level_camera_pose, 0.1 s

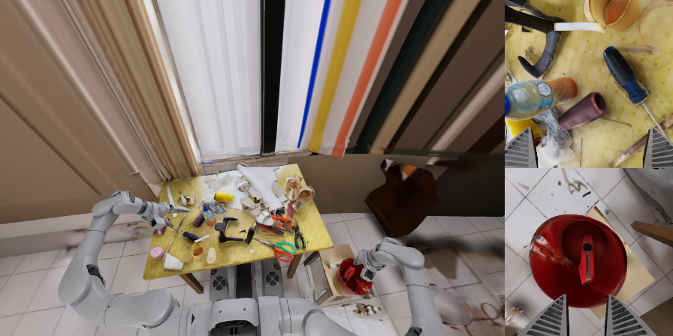R 535 1088 329, 11 98 15, -81 0 59, 42. L -429 957 547, 40 87 28, -76 49 -43, 119. Camera 1121, -2 72 69, 100 3 0
R634772332511598515419500559042 L393739387540587528424549457119

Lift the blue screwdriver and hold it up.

R634772332511598515419500559043 L391736388540587529426549453119
